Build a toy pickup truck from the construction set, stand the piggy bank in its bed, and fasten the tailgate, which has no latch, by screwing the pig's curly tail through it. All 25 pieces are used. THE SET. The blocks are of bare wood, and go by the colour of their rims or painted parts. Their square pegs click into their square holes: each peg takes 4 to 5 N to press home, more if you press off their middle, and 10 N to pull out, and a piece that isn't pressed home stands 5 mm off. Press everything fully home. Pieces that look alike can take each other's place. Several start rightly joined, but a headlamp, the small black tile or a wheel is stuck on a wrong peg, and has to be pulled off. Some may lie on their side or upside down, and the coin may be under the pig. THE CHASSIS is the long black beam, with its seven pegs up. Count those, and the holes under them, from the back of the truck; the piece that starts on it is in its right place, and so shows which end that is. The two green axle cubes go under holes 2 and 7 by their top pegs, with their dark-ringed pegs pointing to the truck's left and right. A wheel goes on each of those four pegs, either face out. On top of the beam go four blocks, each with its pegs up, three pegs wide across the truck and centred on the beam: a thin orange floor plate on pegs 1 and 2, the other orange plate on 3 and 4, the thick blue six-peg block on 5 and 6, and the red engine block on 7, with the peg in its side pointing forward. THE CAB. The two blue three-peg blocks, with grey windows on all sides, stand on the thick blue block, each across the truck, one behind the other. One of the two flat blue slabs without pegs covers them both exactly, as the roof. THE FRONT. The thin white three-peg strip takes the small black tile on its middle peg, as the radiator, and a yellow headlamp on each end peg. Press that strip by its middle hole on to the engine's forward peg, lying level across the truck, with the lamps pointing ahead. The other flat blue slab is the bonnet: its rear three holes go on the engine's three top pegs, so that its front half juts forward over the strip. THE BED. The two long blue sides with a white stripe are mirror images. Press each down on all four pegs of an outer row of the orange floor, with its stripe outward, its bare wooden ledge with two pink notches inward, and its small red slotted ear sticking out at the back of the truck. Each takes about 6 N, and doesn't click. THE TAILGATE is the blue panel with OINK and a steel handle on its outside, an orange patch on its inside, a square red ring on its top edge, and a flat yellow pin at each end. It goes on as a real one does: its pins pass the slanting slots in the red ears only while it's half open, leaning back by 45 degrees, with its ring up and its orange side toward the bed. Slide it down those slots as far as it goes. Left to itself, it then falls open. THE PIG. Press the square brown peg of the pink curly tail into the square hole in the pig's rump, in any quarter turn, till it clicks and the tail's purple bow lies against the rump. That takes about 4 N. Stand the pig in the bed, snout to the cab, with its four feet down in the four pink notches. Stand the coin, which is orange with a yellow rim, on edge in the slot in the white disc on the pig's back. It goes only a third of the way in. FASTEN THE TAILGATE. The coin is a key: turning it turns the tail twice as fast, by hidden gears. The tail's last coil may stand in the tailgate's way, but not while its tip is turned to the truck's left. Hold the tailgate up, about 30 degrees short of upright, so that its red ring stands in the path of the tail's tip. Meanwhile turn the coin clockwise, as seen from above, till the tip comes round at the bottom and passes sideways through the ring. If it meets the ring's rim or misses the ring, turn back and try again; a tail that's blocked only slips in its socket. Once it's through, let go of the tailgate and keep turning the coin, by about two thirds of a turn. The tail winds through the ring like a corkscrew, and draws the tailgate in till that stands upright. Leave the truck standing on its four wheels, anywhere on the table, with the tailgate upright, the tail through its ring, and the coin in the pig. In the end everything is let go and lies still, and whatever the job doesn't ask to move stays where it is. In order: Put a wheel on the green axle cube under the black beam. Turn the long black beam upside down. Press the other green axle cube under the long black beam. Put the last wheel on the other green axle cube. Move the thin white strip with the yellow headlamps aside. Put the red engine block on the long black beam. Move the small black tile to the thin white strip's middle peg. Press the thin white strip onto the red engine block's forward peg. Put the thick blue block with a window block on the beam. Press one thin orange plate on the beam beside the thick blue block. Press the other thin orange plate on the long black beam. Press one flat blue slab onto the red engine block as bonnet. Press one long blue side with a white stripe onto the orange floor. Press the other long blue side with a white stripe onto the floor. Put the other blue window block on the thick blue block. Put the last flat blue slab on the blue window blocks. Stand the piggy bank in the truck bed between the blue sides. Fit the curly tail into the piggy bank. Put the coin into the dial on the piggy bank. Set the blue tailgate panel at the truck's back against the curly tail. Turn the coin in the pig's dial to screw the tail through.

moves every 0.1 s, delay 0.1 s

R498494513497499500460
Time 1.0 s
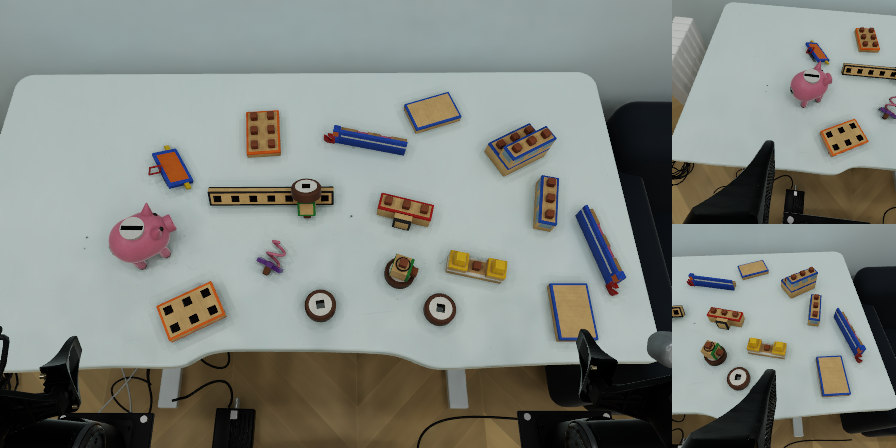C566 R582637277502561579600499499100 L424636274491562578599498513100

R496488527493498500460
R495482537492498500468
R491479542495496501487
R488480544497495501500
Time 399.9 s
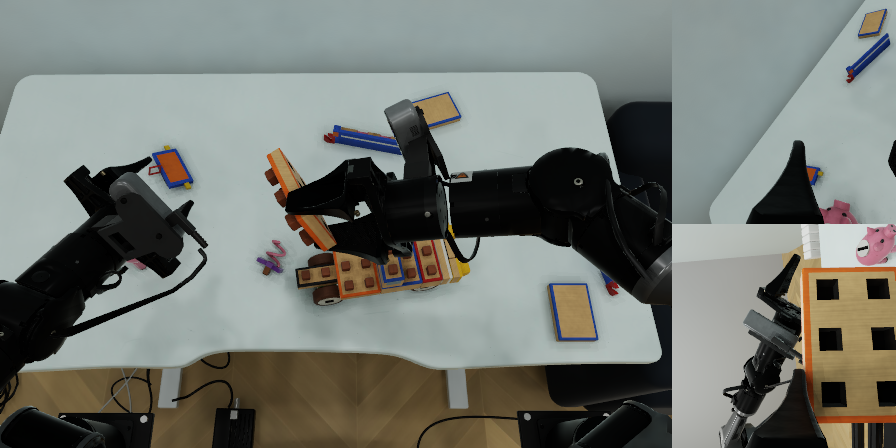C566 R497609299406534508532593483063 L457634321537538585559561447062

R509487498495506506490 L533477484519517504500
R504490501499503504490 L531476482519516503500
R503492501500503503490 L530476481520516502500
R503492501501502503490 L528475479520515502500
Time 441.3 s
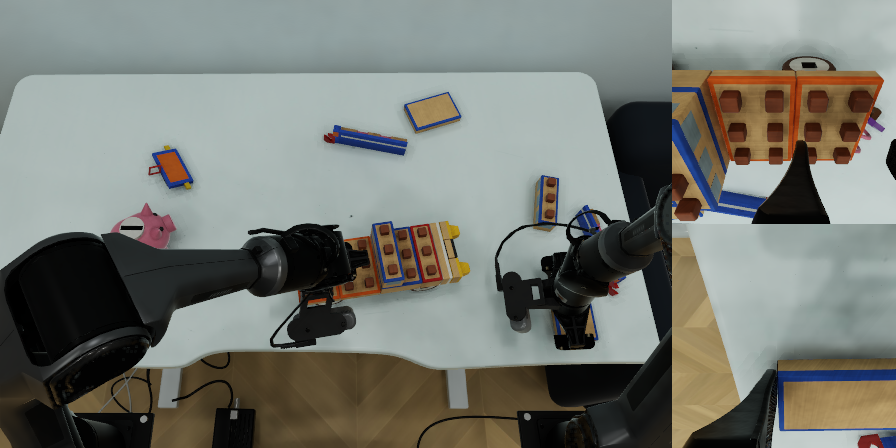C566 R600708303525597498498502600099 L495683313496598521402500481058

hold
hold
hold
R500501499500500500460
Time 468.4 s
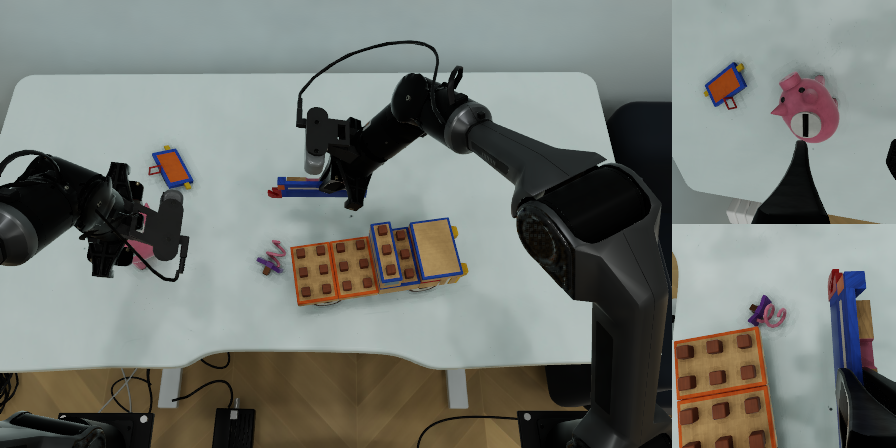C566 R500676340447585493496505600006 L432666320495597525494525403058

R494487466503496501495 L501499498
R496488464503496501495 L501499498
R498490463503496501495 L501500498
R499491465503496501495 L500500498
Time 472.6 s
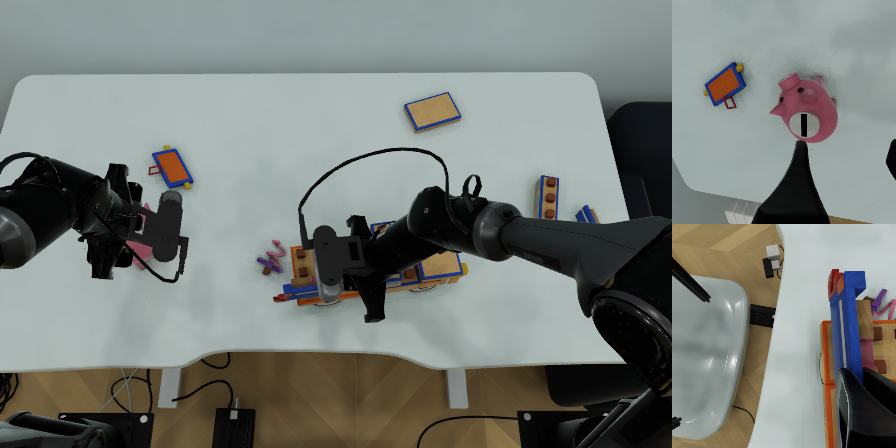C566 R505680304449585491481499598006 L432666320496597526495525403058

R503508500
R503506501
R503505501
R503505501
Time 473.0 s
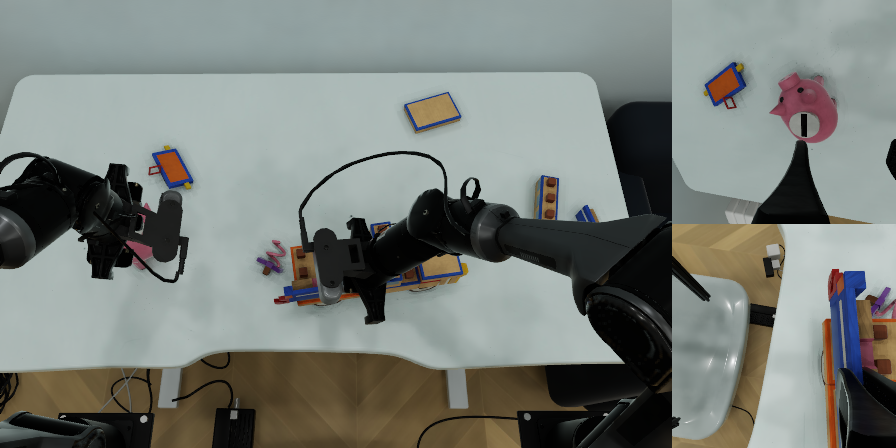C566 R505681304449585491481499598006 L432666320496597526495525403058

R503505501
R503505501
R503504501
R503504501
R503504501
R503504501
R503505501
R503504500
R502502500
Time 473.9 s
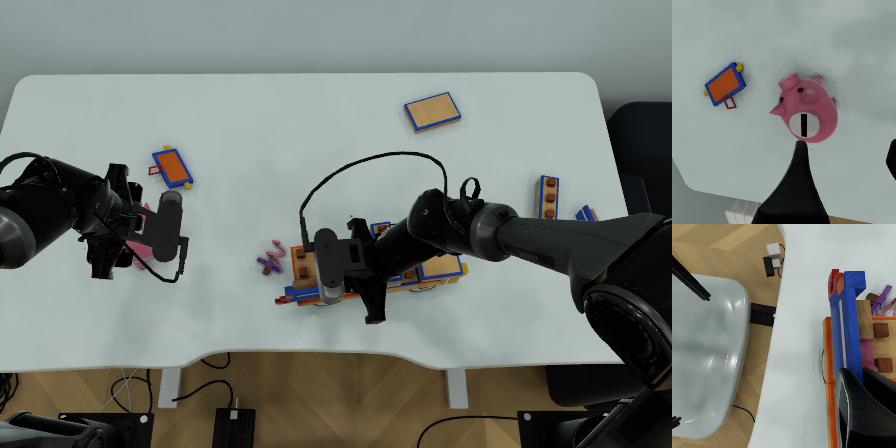C566 R506681304449586491481500598006 L432666320496597526495525403058

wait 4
R501503500
R501505500
R501506500
R501507501
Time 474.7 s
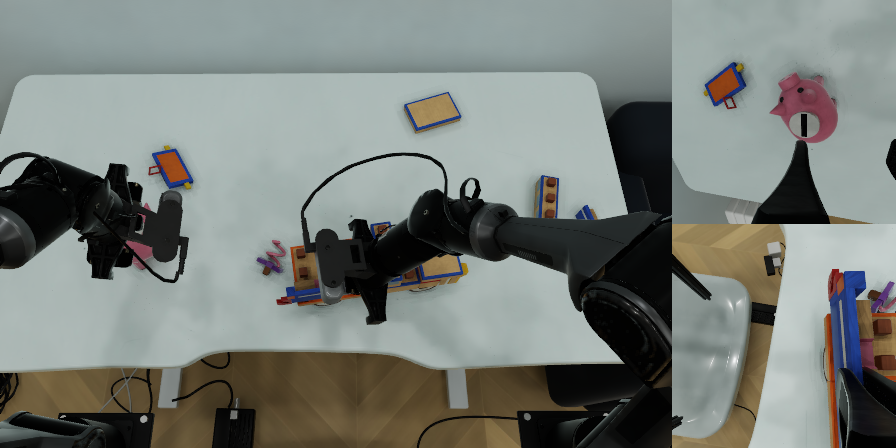C566 R506682304450586490482500598006 L432666320496597526495525403058

R501505501
R500503501
hold
hold
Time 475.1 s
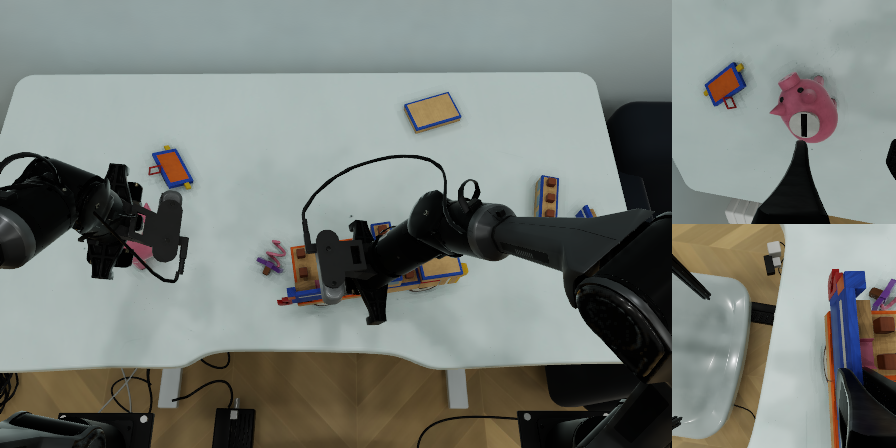C566 R506683304449586490482500598006 L432666320496597526495525403058

hold
R502503499499500498495
R503505498
R504507497499500497495
R505510496499499497495
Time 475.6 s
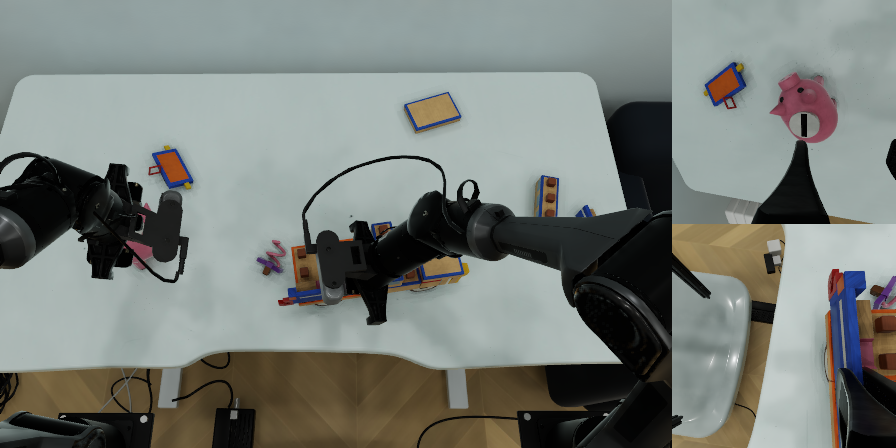C566 R507684304450586490482501598006 L432666320496597526495525403058

R506512495498499497495
R508515494498499496495
R508516494498499496495
R510519492498499495495
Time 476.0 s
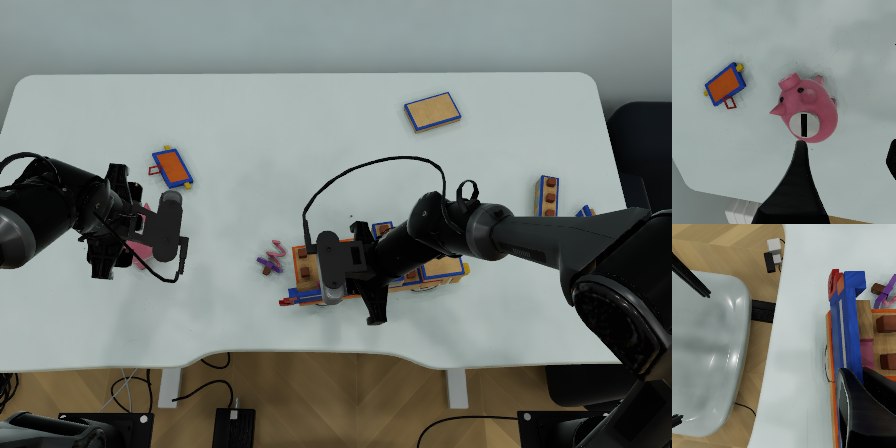C566 R507685304451587490482501598006 L432666320496597526495525403058

R511519491497499495495
R513521490497498494495
R514524488496498494495
R514524488496498494495
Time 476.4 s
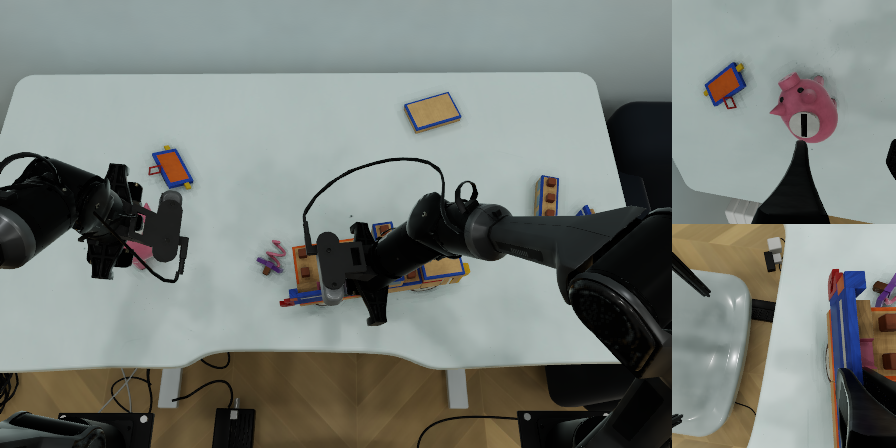C566 R507685304450586490482501598006 L432666320496597526495525403058

R515526487496498493495
R517528486496498492495
R520531484495498491495
R520532483495498490495
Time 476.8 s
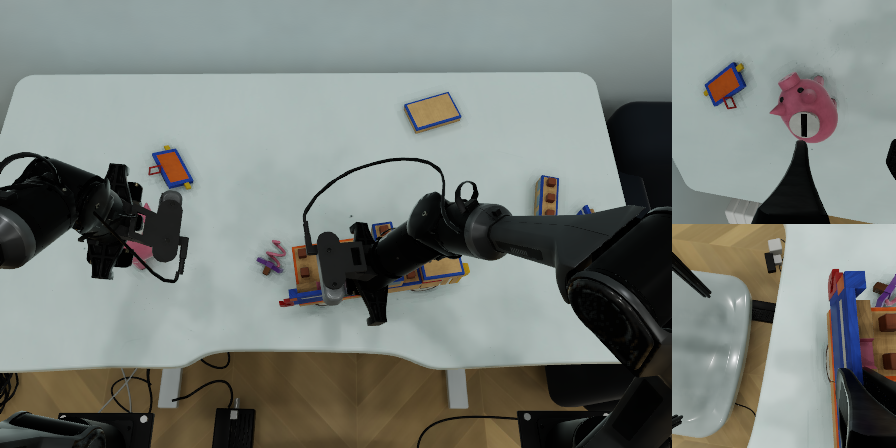C566 R507686304450586490482501598006 L432666320496597526495525403058

R522534482495498489495
R524536480494498489495
R526538480494497488495
R500500500500500500495
R500500500
R503507497
R505508497
R503506497499500498515
R502504496499499499515
R502503496498499499511
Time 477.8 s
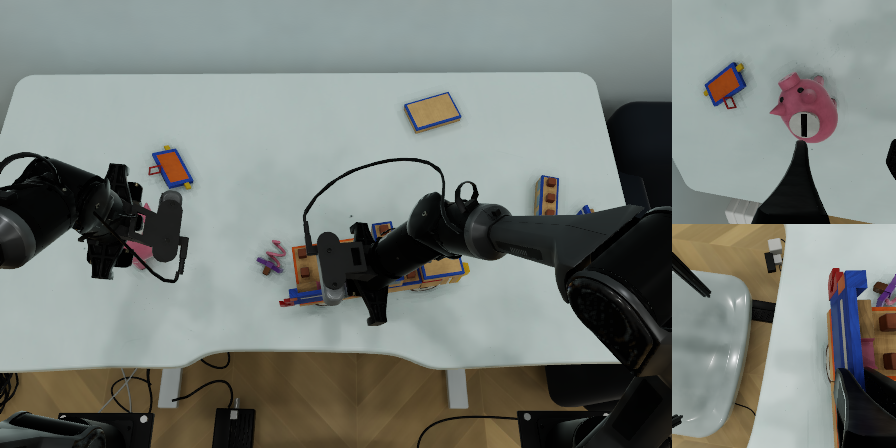C566 R507686304451586490482502598019 L432666320496597526495525403058

R501501497
R500500498
R500500498
R500500498
R500500498
R500500498
hold
R500499498
R499499498
hold
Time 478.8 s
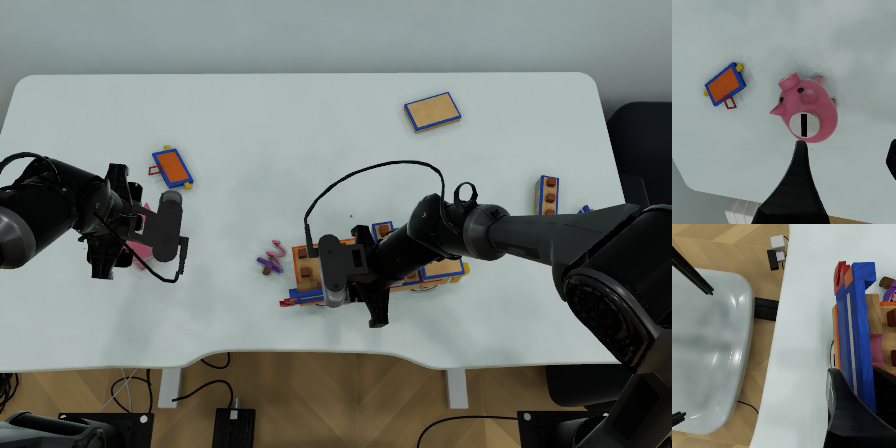C566 R508687304451586489481502598019 L432666320496597526495525403058

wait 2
R507487501
R514474502
R523462511500503500500
R528456517499506499500
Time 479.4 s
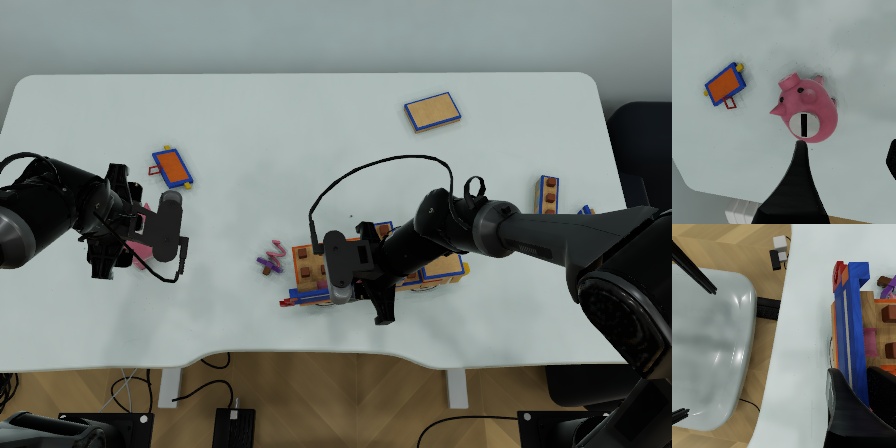C566 R511681305451586488481503598019 L432666320496597526495525403058

R530465524497509496500
R531474527496512495500
R530483525496512494500
R531487526496513493500
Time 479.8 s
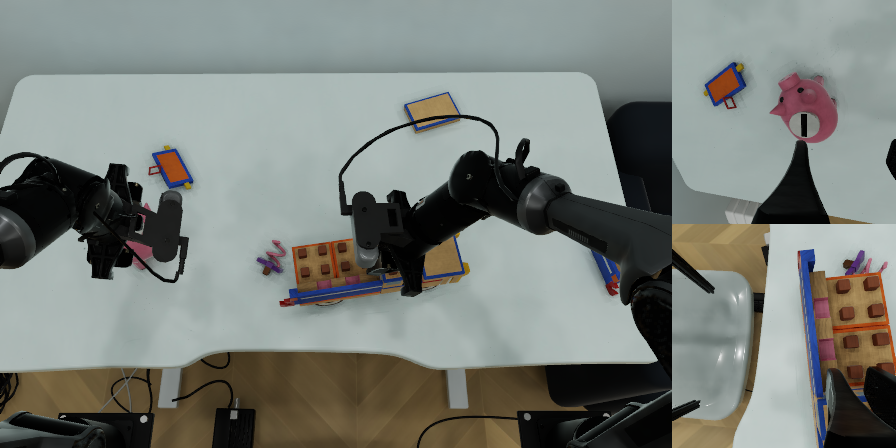C566 R521672313454588490493508599019 L432666320496597526495525403058

R532490527496514493500
R528492523497513494500
R530495522496514493508
R533497522496515492508
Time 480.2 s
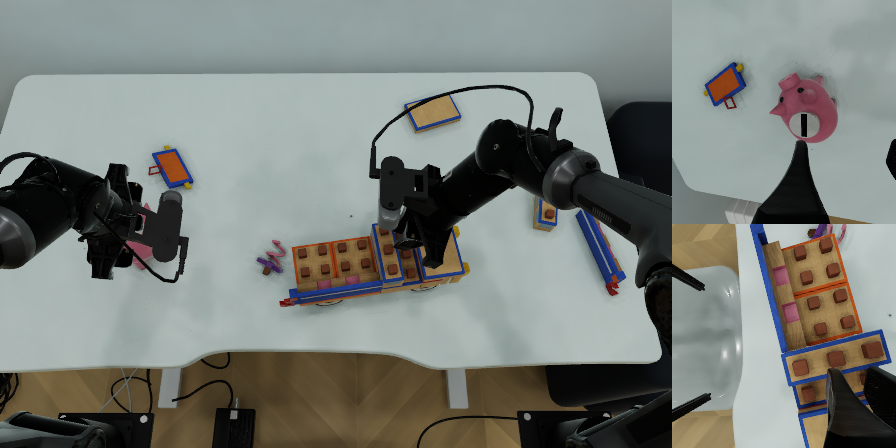C566 R529669320459591492506511599021 L432666320496597526495525403058

R529499519496513493505
R531500519496514493500
R533501520496514493500
R529501517497512494500
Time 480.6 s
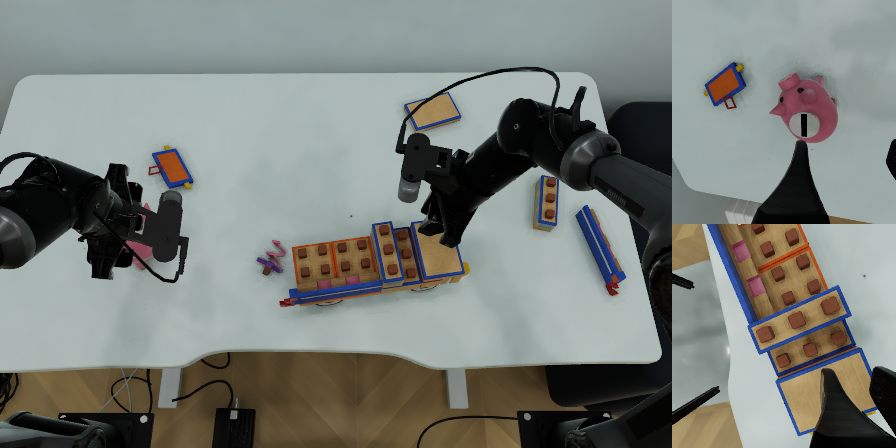C566 R540669327466594494524515596027 L432666320496597526495525403058

R531502517497513493500
R534503517496515493500
R530502514497513494500
R533503514497514494500
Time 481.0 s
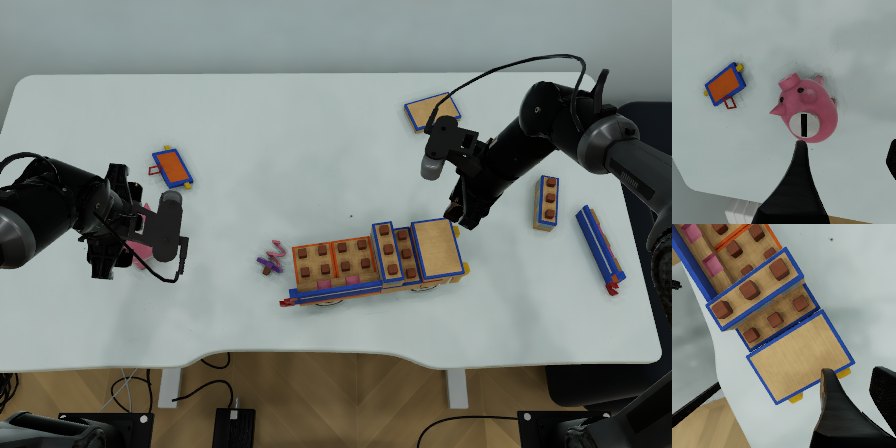C566 R549669331472596495538516591027 L432666320496597526495525403058

R535503514497515493500
R530503512497512494500
R533504512497514493500
R536505512496515493500
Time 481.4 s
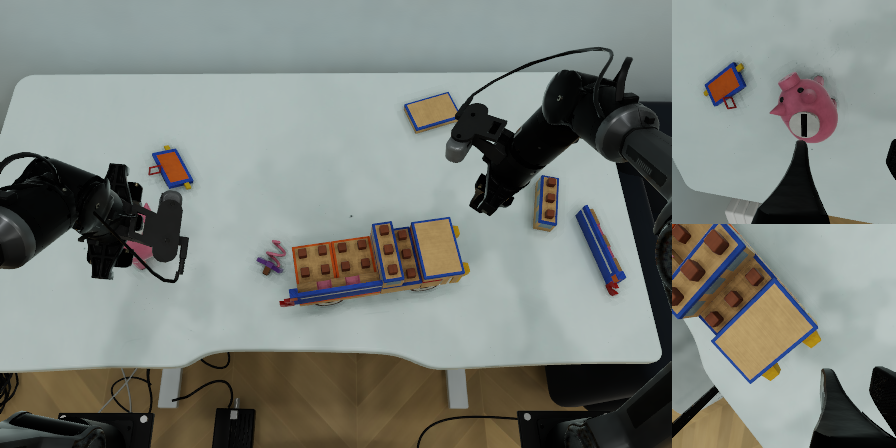C566 R559670335478597495552516584027 L432666320496597526495525403058

R532504510497513494500
R534505509497514493500
R537506508497514493500
R532505507497512494500
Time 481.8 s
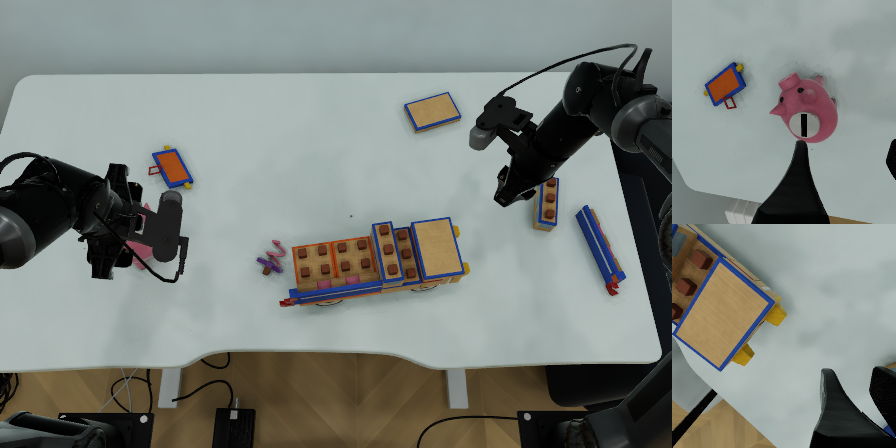C566 R571672338485599493567515573027 L432666320496597526495525403058

R535506506497514494500
R537507506496515493500
R532506505497513494500
R535507503497513493500
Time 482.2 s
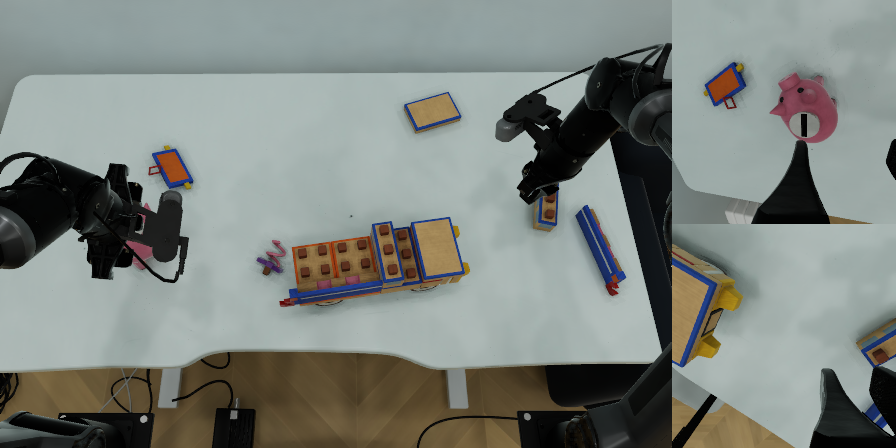C566 R582674340491599491578513561027 L432666320496597526495525403058

R538508502496514493500
R534508502497513494500
R536510501496514493500
R537511499496514493500
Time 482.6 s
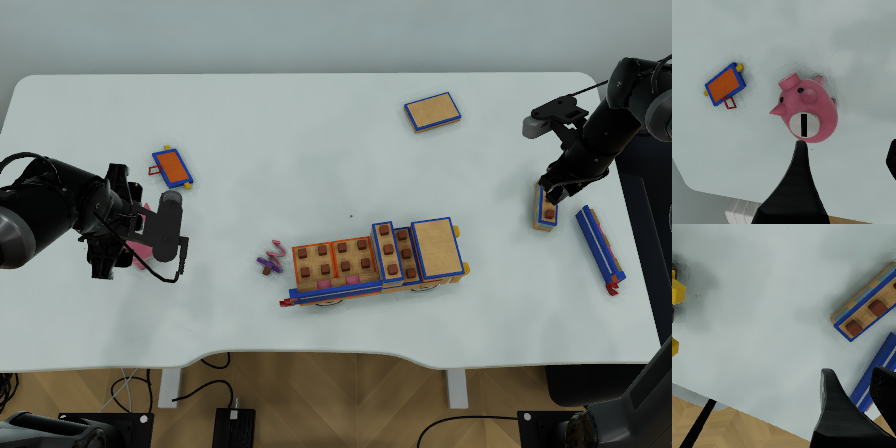C566 R593677340496599487587510549027 L432666320496597526495525403058

R533510499496512493500
R534512497496513493500
R534514496495513493500
R534515495495513494500
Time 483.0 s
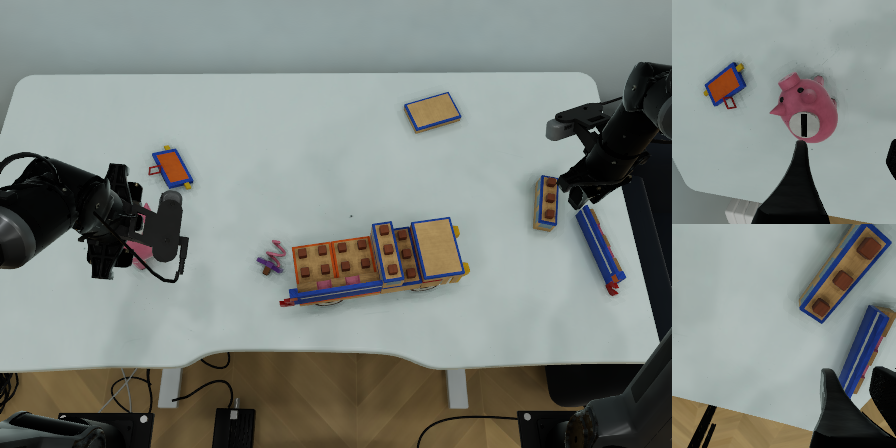C566 R604682339501598482593506535027 L432666320496597526495525403058

R523509496497508496500
R516510496498506497500
R512511496498504497500
R512513497498504498500
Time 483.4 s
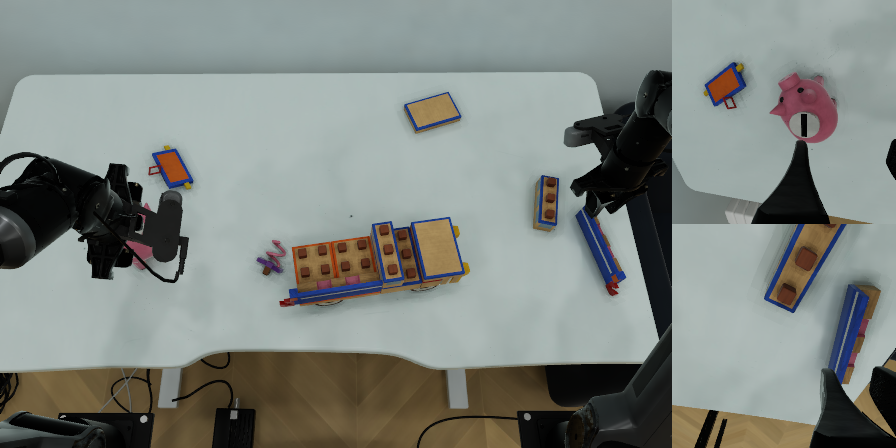C566 R610686337503597477596504527027 L432666320496597526495525403058

R512512498498504498500
R511509500499503498500
R509507500500503498500
R508506500500503498500
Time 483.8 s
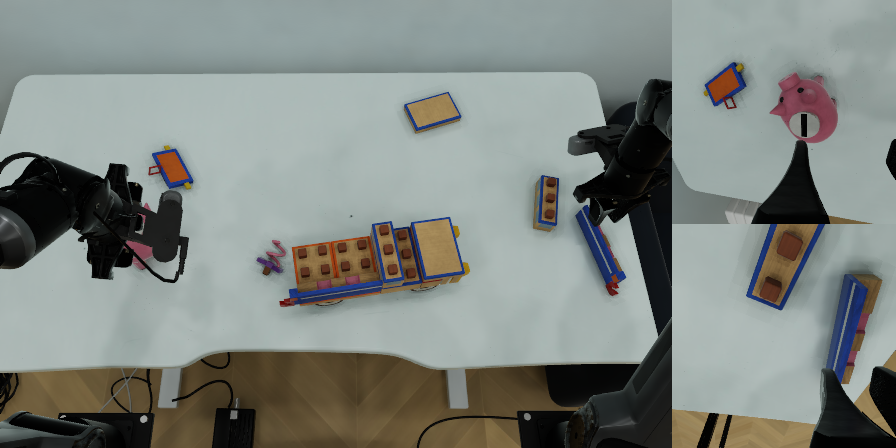C566 R612689336503596473597503523027 L432666320496597526495525403058

R507506500500502498500
R508507500500502498500
R507506501
R505504503
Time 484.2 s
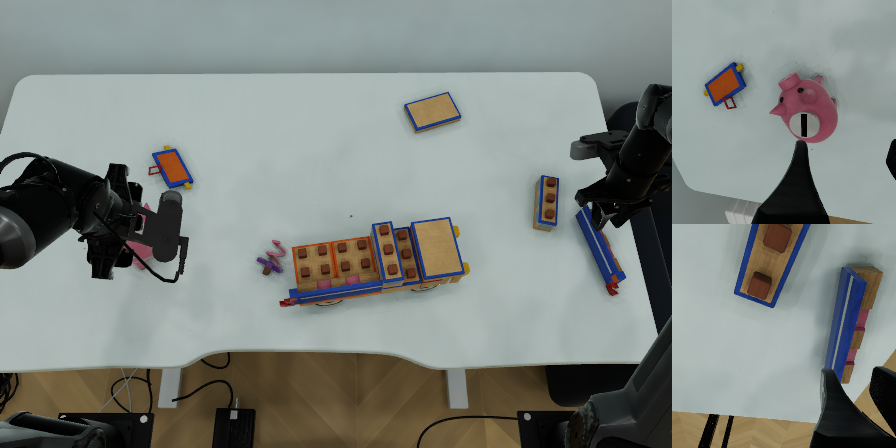C566 R614691334503596471598503521027 L432666320496597526495525403058

R504502504
R503500505
R503500505
R503500505
R503500505
R503500504
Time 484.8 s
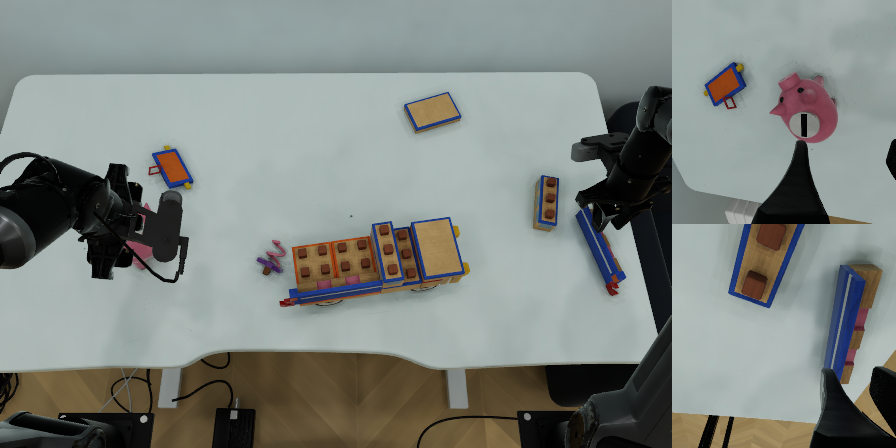C566 R614691335504596471598503521027 L432666320496597526495525403058

R502500503
R501500502
hold
hold
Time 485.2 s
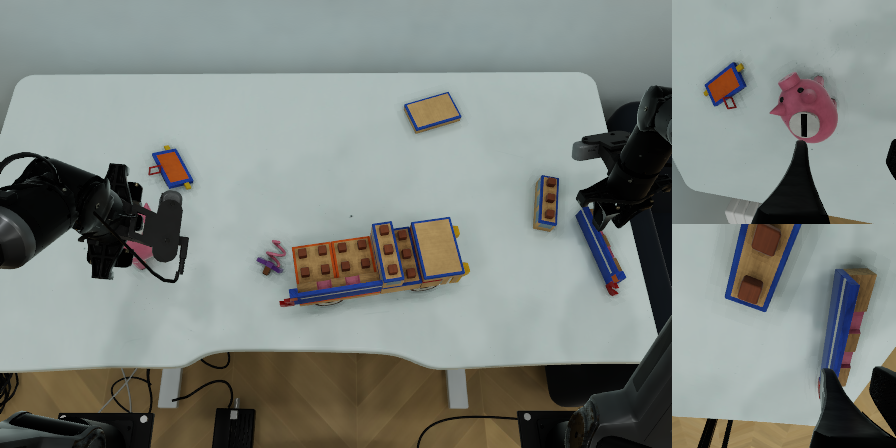C566 R615692335504596472598502521027 L432666320496597526495525403058

R501507499
R501515496500499500500
R501520494
R501521492
R501517493
R501511495
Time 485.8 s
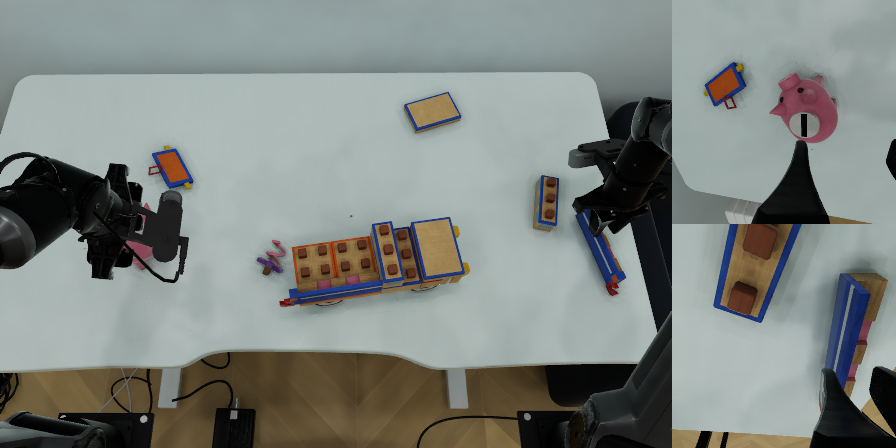C566 R615698334504596473598502521027 L432666320496597526495525403058

R501509495
R500509495499500501500
R500510495
R500511495
